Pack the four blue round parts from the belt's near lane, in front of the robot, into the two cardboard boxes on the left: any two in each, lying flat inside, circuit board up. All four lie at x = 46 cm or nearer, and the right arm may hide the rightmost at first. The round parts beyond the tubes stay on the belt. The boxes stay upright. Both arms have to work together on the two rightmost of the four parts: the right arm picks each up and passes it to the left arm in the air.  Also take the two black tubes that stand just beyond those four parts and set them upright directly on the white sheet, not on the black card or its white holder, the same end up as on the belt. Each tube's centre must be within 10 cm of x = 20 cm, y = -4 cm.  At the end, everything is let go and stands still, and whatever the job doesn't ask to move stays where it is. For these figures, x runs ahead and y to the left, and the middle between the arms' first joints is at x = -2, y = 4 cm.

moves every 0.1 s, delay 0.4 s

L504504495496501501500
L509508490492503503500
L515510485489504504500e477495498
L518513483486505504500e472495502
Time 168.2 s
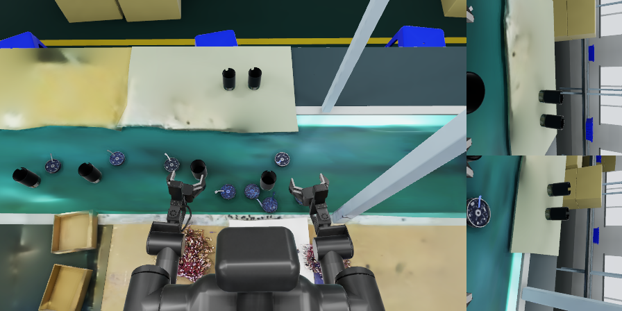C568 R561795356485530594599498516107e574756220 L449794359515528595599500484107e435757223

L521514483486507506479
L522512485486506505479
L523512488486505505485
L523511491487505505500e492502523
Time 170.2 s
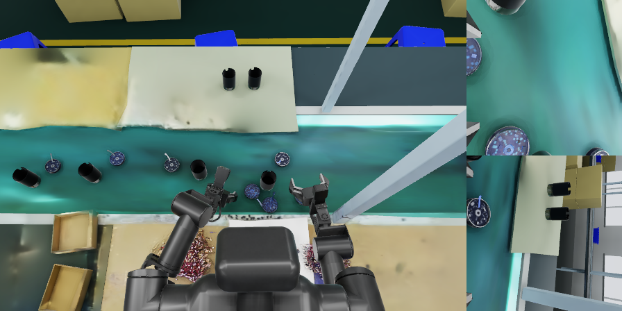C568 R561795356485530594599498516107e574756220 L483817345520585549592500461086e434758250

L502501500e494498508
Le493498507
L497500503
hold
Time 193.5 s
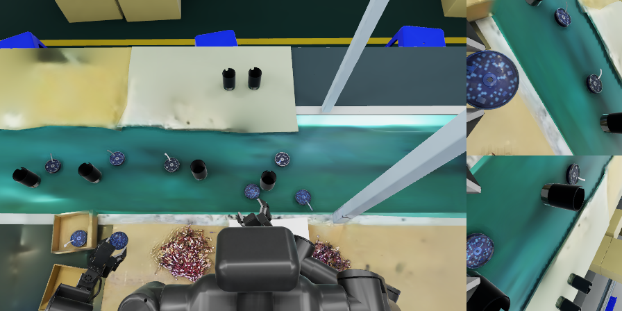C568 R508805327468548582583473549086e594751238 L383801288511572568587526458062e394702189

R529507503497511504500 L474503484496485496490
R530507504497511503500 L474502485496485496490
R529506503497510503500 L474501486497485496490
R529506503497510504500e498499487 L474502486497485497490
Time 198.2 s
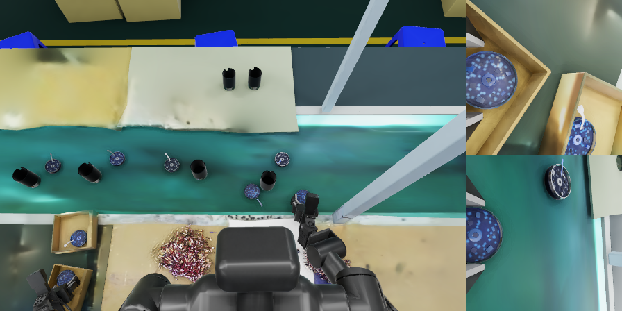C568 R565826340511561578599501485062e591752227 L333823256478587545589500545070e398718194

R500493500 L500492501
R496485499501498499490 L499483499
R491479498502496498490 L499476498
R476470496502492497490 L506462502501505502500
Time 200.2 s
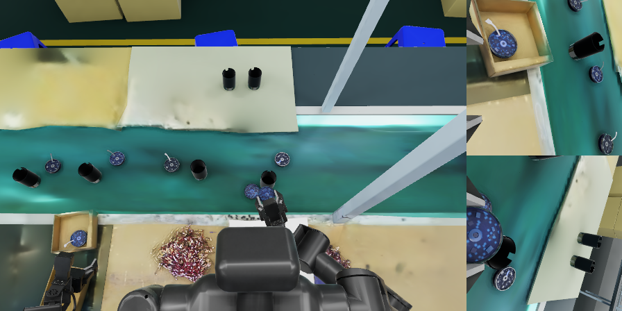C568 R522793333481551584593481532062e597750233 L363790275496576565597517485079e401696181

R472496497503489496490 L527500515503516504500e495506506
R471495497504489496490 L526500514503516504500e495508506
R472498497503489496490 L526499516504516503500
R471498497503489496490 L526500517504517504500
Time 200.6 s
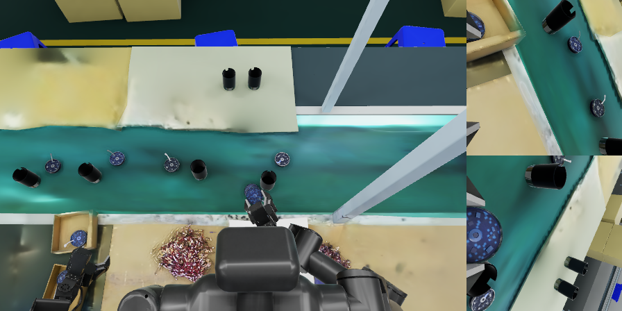C568 R510791331471549582585474546062e596750239 L373789282507573568590525464086e399696183

R472498497504490496490 L525502515503516504500
R470499496504489496490 L525501516503516504500
R471500496503489496490 L525501516504516504500
R472500497503489496490 L525501516504516504500
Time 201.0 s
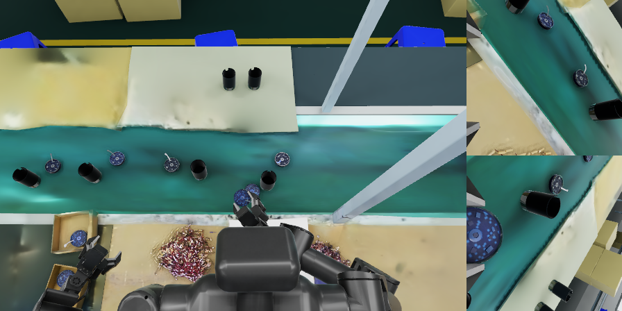C568 R498790329461548578575468558062e594751246 L384789288519571568577533445086e396698186

R472500498504489496490 L525501515503516505500
R472500498504489496490 L525501516503516505500
R471501497504489496490e486502516 L526500516504516504500
R471501497504489496490e485501515 L526500517504516504500
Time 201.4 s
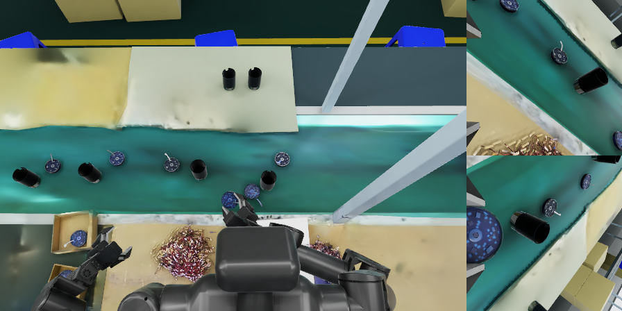C568 R487790327451547573563461567062e590752253 L395789295530569566559540430086e391699192

R472503496503490496490 L525502516504516505500
R473502497504490495490 L525501516504516505500
R472502497504489495490 L525502516503516504500
R471502497504489496490 L525502517503517504500
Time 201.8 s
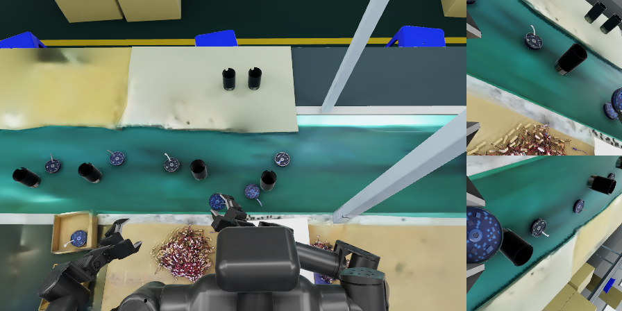C568 R475791325442547567549454574062e585752260 L405789301540568561539548421086e385701200

R472502498504490496490 L525502517504516505500
R472503497503490496490 L525501516504515505500e490503531
R483501499502494498490 L515501509502509502500e495503517
R486500500502496499490 L512500510501505501500
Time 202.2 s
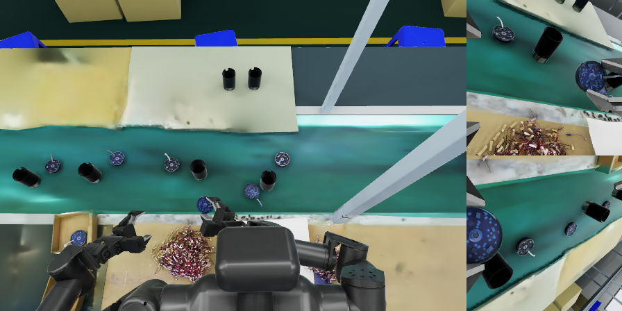C568 R463793323435548559534448579062e579752267 L415790307549569554516553417086e380702210

R484503499502495498490 L513502510501505502500
R482501498502495499490 L516500511501506502500
R486501499502496499490 L513501508501504501500
R489501499501497499490 L510500507501503501500
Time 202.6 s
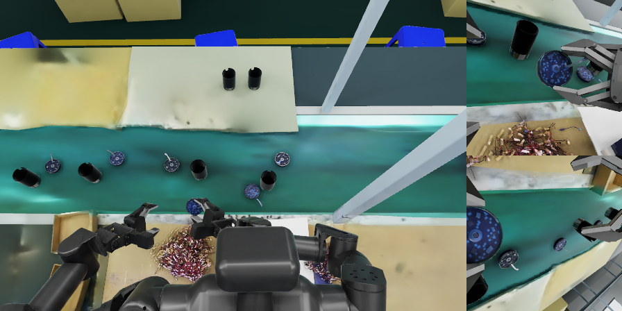C568 R454794321431549553522445580062e573750273 L424791312554569548499557418086e376703221

R491500500501498499490 L508501505
R492500500 L507500505501502501500
R492501499501498499490 L507500504500503500500
R492501499 L506500504500503500500
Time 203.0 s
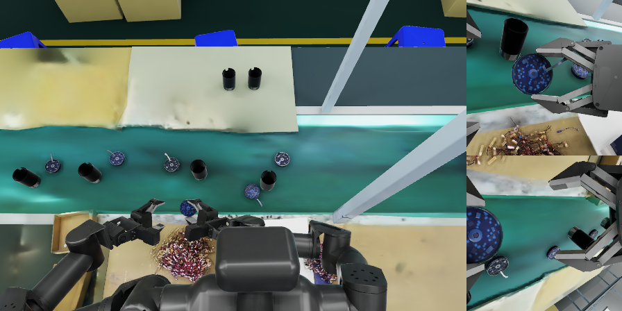C568 R448795320429549550516443581062e569750276 L429791316556570545493558419086e374702228

R493500500502498500490 L505501505
R495499500 L504501503500501501500
L501500502
hold
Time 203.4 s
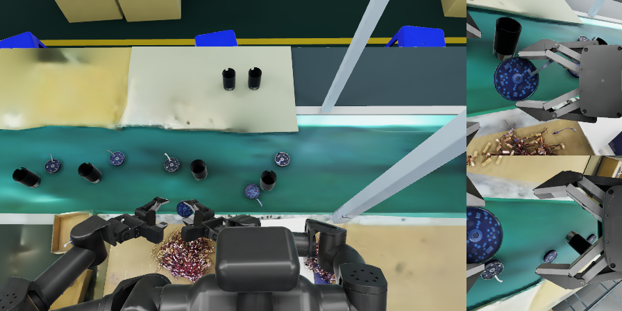C568 R445796320428550548514442581062e566750277 L432792317557570543489559420086e373701232

hold
hold
L506507503
L511511505
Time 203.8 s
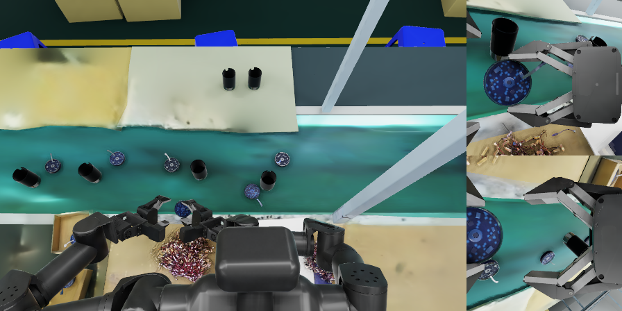C568 R444796320427549548512441580062e565749277 L433792318557570543488559420086e373700236

L510511505
L509506509
L508504510
L506503507
L504504505
L504505503
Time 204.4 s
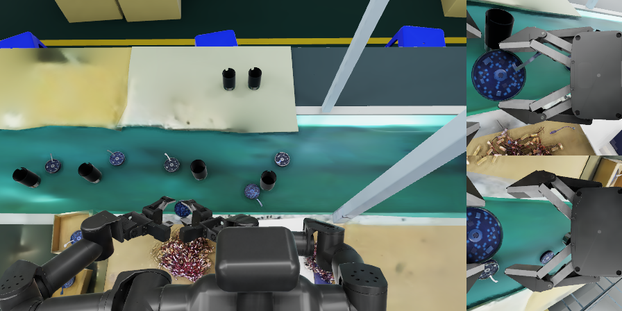C568 R443796320427549548512441580062e565749277 L437796319557571541487558419086e373701240

L504505503
L503503502
L502502502501500500460
L501503501501500500460
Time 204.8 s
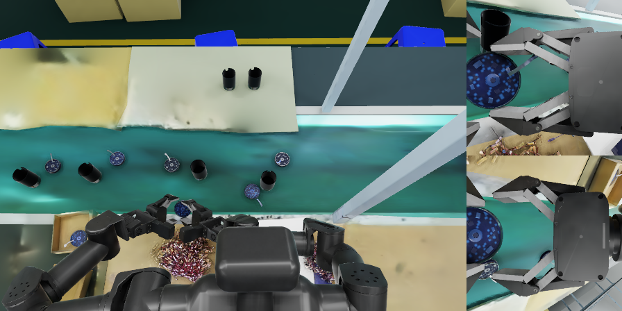C568 R443796320427549548512441580062e565749277 L440798321557570542487559420086e375708238

L500503501500499500470
L500501500500500500484
R499499499 L500500500500500500484
R499499499 L500500500500500500484
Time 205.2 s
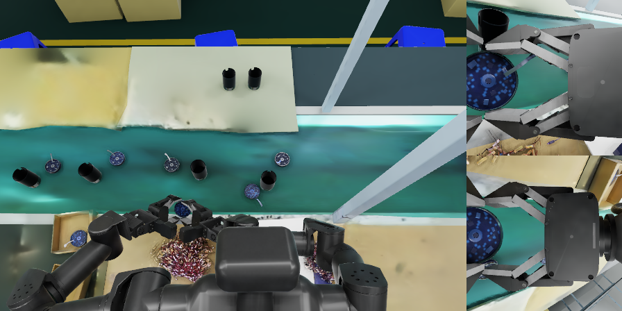C568 R444796320427549548512441580062e565749277 L441799322557570543487559420069e376711237

R499499499
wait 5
R499499499500500500517
R499499499500500500517
R500500500500500499514
R504505502
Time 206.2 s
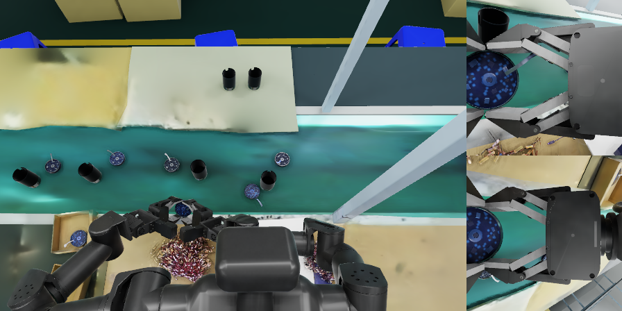C568 R444796320428550548512441580062e565749277 L441799322557570543488559420062e376712237

R503503502
R502502502
R501501501
hold
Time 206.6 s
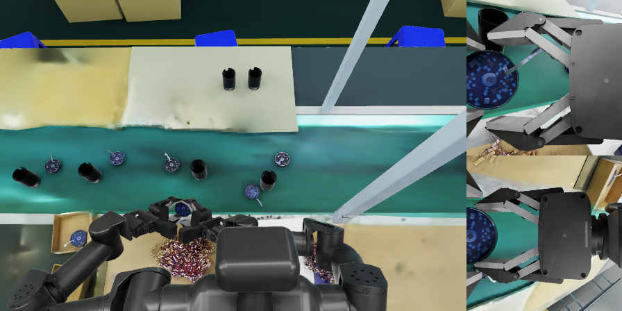C568 R443795319427549547512441580077e564749277 L441799322557570543488559420062e376712237

R507497497499501500500 L492495497499498499490
R513494494 L484490494499496499490
R519496498498504503500 L476494493498491498490
R522499503497508505500 L472501491496486496490
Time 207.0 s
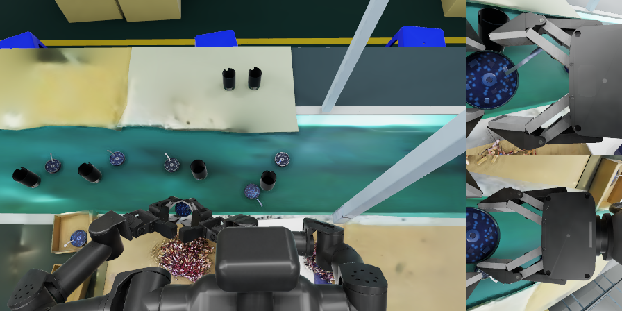C568 R443796320427550548512441580078e565749277 L441799322557570543488559420062e376710237

R524502505496509504500 L470506489495484496490
R523502504496508504500 L470508488495484496490
R523502506497508504500 L469508489495482496490
R523503506497509504500 L469505493496481495490
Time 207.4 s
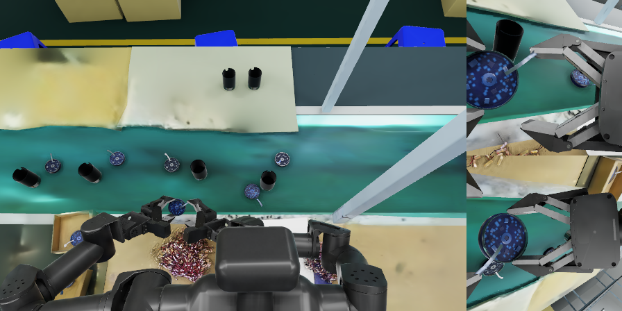C568 R449794319428549550517443580078e569750275 L434795322555567549500559419062e373702238

R523503506496509505500 L470502496497482494490
R523503506496508505500 L469503496497482495490
R524503507497508504500 L468503496497482495490
R524503507497509504500 L470503496497483495490
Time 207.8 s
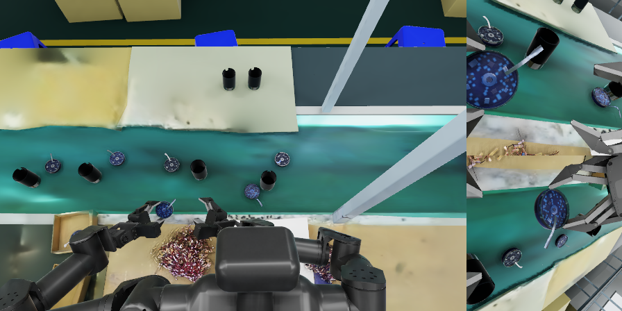C568 R458794322432547556530448580078e576751269 L422797319546567558523554419062e373700230

R524503506496509504522 L469503496497483495490
R523503506496508504522 L469503497497482495490
R523503507497508504515 L468503497497482495490
R524504507497509504500 L469502497497482495490
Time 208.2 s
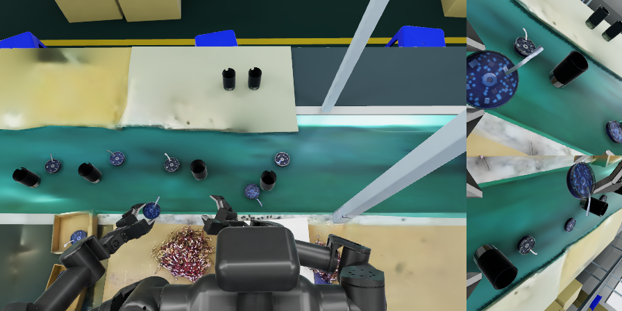C568 R467795325436545562543454578078e581752264 L410798317536566566548547426062e376703220

R524504506496509504500 L469502497497482496490
R523503506496508504500 L469502497497483495490
R523502507497508504500 L470501498498483495490e510510486
R524503507497509504500 L469501499498482496490e510511488
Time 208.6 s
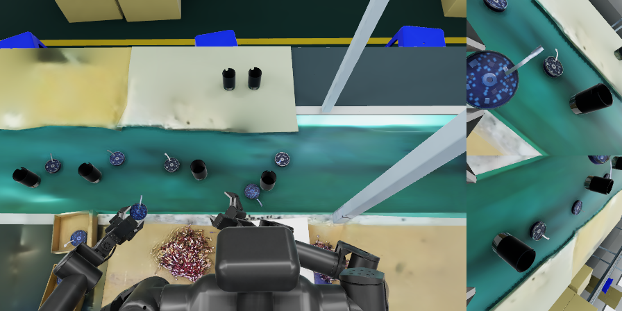C568 R476796328441545567554460574100e586752258 L397799316524567570569540439062e379705213

R524504507497509505500 L470500499498482495490
R523504507497509505500 L470500500498483495490
R524505507496509504500 L469501499498483495490
R524504507496508504500 L469501499498482495490
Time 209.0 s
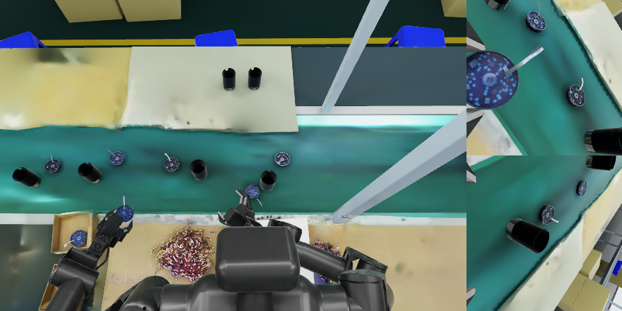C568 R485797330447545572565468569100e589752253 L385801314510570571585531457062e383708208

R524503507497508504500 L468500499498482495490
R524503507497509503500e502500484 L469500499498483496490
R524503507497509504500e501501484 L468500499498483496490
R522503506497508505500 L469500499498482495490
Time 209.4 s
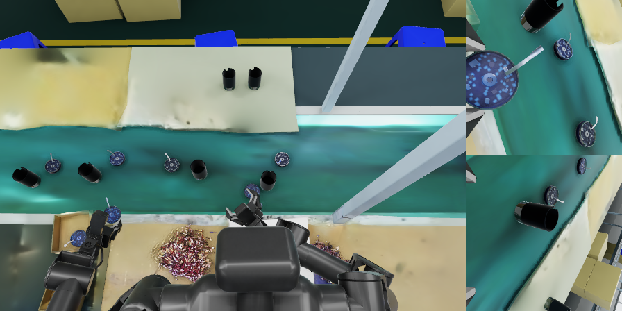C568 R494798334453545576575476561100e592752249 L373802312498572569595523479062e385711206

R523504506496508504500 L468500500498482495490
R525504507496509503500 L469500500498483495490
R524503508497509504500 L469500500498483496490
R523503507497508504500 L469500500498482496490e504516511
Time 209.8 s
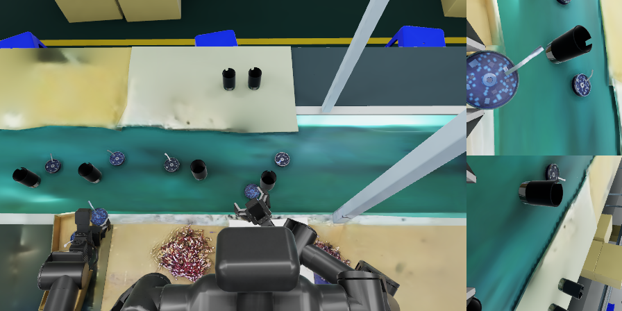C568 R504799337459545579583483553100e593752244 L361804311487576564599515503062e387715206

R525504507497508503500 L469500500498482495490e503516513
R524503507498507503500 L469499501499482495490
R522504506498506503500 L471499501499484496490
R519504505498505502500 L476499501499487496490
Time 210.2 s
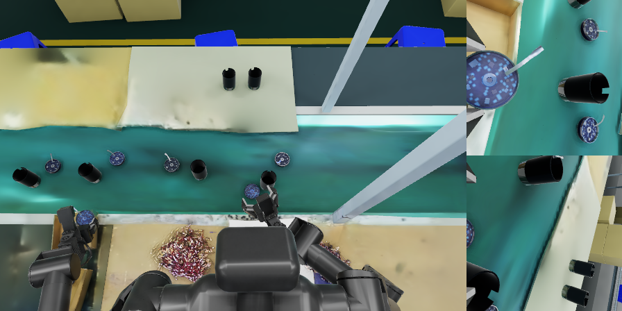C568 R513800340466547581590491543100e595751241 L348805309477580556596509528062e387719209

R516503504498504501500 L480498502499490497490
R510501503 L488497503500494499490
R508501502500502501500 L491498502500495499490
R508502502 L491500499500494498490
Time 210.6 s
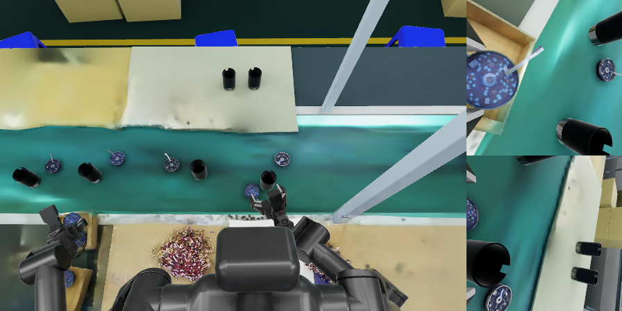C568 R521801343471549583594496535100e596750239 L337807307470584546587504550062e388724215

R508503501499502500500 L490500500500494498490
R508501502 L491499501500495498490
R507501502499501501500 L491499500499496499490
R507501502499502501500 L492499500499496499490
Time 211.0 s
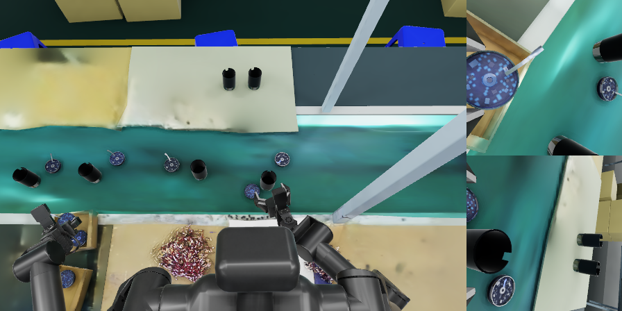C568 R525802344473549583595498532100e597750238 L332807307468585542582502558062e387725219

R507501502e498501496 L492500500500495499490
R504501501 L495500500500497499490
hold
hold
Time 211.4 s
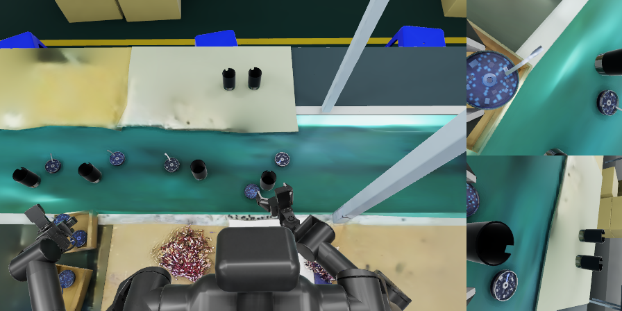C568 R528802345474550583595499530100e597750238 L329807307467586539577501563062e387726222

hold
hold
R499507507 L501508500
R498515515 L502517499
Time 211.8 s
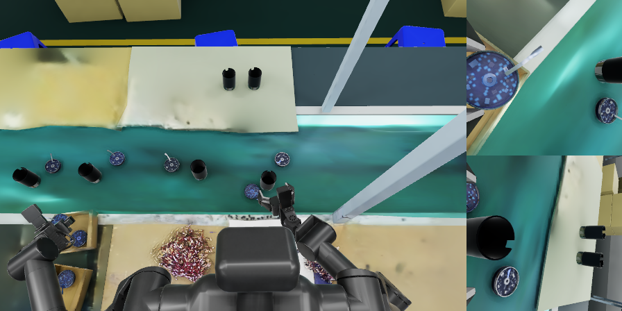C568 R529802345475550583596500529100e596750237 L327807307467586538575500566062e386727223

R497516519500500501486 L501522499
R496514517500500501486 L501522500
R496511514500501500490 L501518501
R496509511 L501514501
R496507509 L500512500
R498505507 L499510500
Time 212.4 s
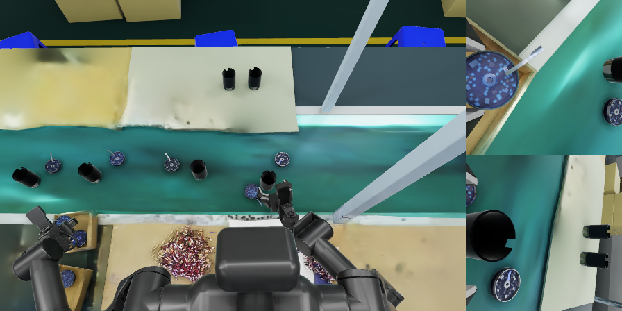C568 R528808350475550583596500529093e593752240 L327813306467587538575500566062e387728225

R498504506 L500508500
R498504506 L500507501
R497505506 L500507501
R498503505 L500506501
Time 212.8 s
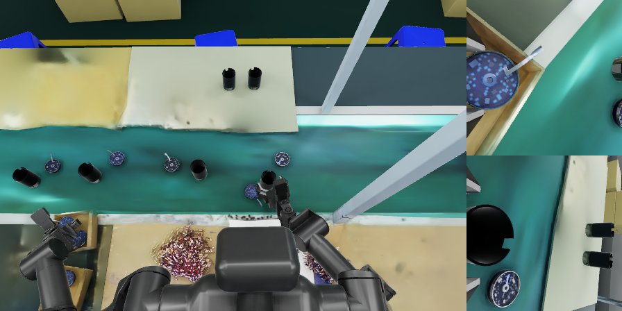C568 R527812355476550583596500528087e589754244 L328819306467587538575500566062e388730227

R498502503500499500460 L500504500500500500514
R499501503501499500460 L500503500500500500509
R499500502501500500469 L499502500500500501506
R499500500500500500485
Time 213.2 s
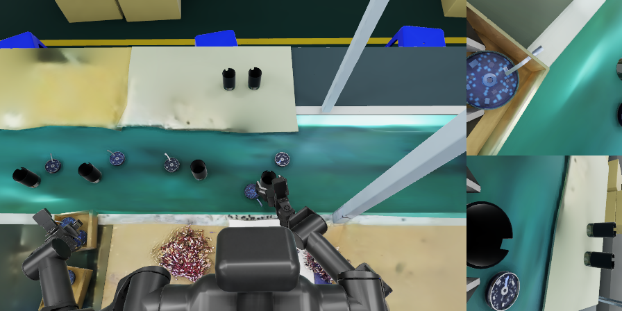C568 R527814357476550583596500528087e587754245 L328822306467587538575500566062e389731228

R499500500500500500485
R499500500500500500485
R499486499 L500486500
R499471499 L500471500
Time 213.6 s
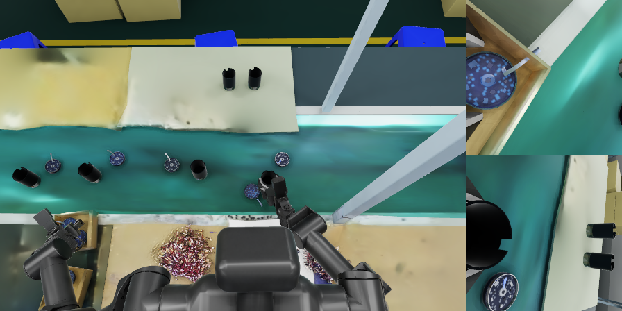C568 R526815357475550583596500528061e587754246 L328823307467587538575500566070e389731228

R502464494 L505463503501501500500
R504465488 L512463505502503501500
R503480485 L520476507503505501500
R503491487 L525489506503506501500
R503499486 L530495508503506500500
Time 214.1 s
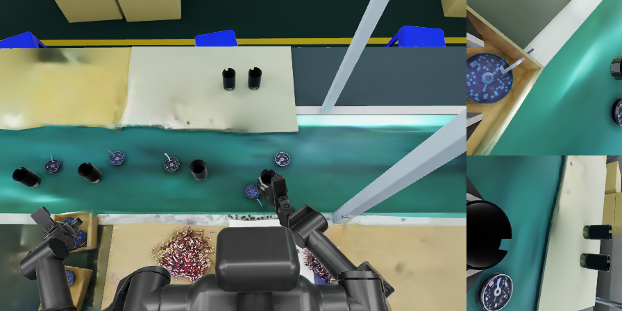C568 R526808356475550583596500529061e589753245 L329816307467586538575500566070e388730226

R503498485 L532494511504507501500
R503498484 L533494512504507501500
R503499489 L524498506502505500500
R503499490 L524499507502505501500
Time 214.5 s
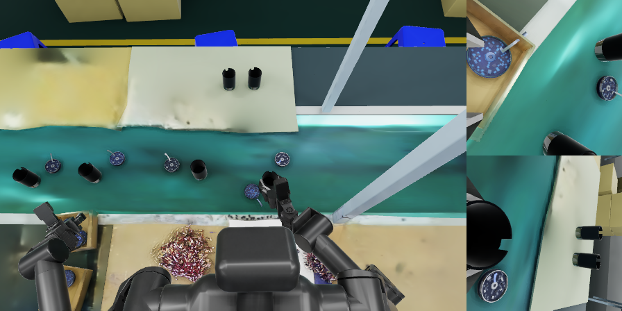C568 R526801351475550583596500529061e594751241 L337807311469584544580498560070e389728219

R503498488 L529498511503506501500
R503499485 L536499512504507501500
R503499489 L524499508503505501500
R502499489 L525500507502505500530
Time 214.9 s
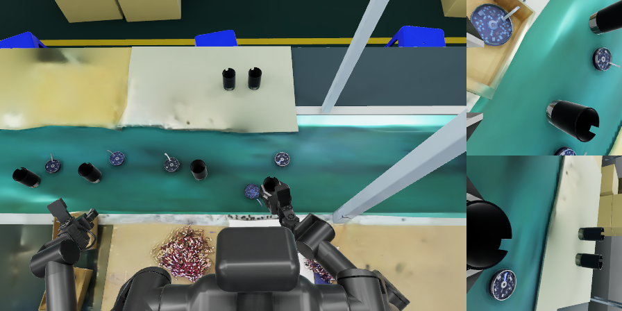C568 R527800345475550583596501529061e596750237 L348805315472582550585496553070e392730216

R502499487 L530498511503507501530
R503500484 L536499513504508501520
R502500488 L525500508503505500505e507506497
R502499489 L525500507503505500500e507507498
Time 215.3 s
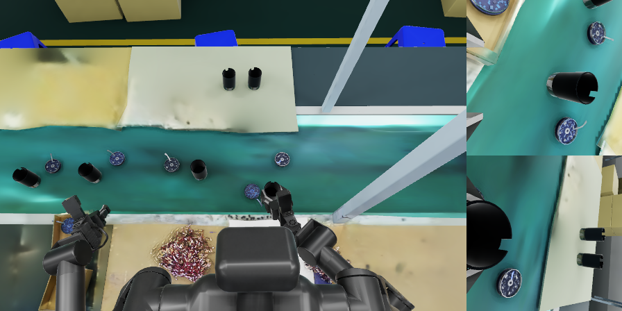C568 R528800341475550583596500529061e598749233 L360804320475579556589495546075e394731214

R502498487 L531499511504506500500
R502500484e502496485 L537499514504508500500
R501501488e500497488 L526499510503506500500
R502500489 L526498510503505500500
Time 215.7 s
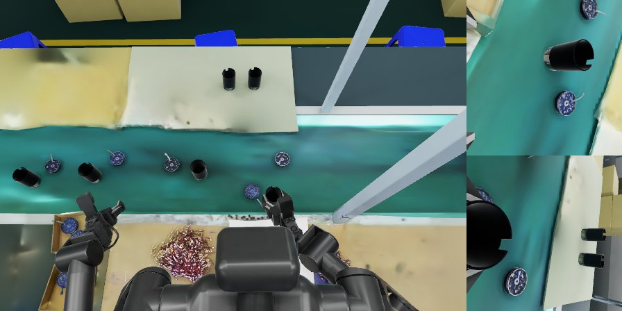C568 R529800335475550583596500528061e600747230 L371804324479576562592495538100e396733213

R502498488 L530498512504506501500
R503499485 L536499514504507501500
R502500489 L526500509503505500500
R502500488 L526499510503505500500
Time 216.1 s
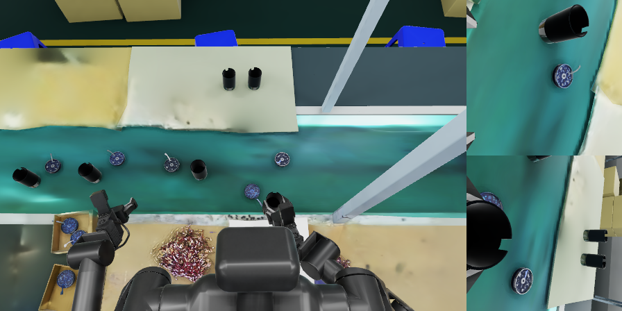C568 R529800330475550583596500529061e601746226 L382803329484573567595494529100e398735213

R502499486 L530498512503507501500
R502501484 L536498514504508500500
R502501489 L525498510503505500500
R502501488 L526499510503505500500
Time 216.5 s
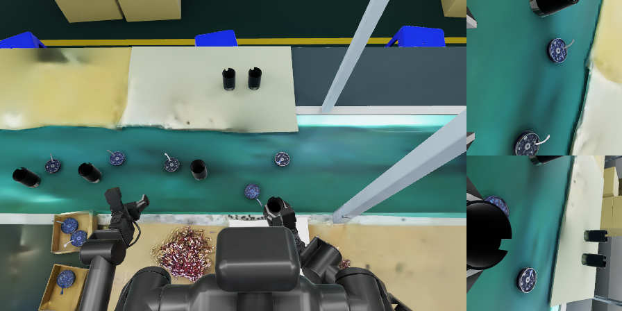C568 R530800325475550583596500528061e603744223 L394803333489569571598494521100e399737214

R502500486 L531498513504506501500
R501501483 L537499514505508500500
R501501489 L526498510504505500500
R501502489 L524500509503505500500
